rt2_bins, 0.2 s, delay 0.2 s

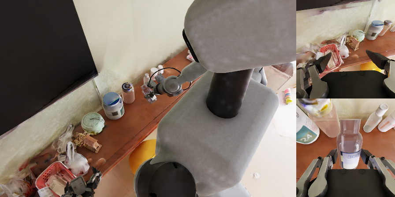R 434 -242 86, 55 -4 -84, -7 -100 0, 63. L 293 343 249, 78 -19 -59, -24 -97 0, 100. Camera -14 269 995, 39 -44 -81, -75 -66 0

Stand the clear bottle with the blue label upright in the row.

0 149 122 131 125 99 128 200 128 128 128 128 128 128 0
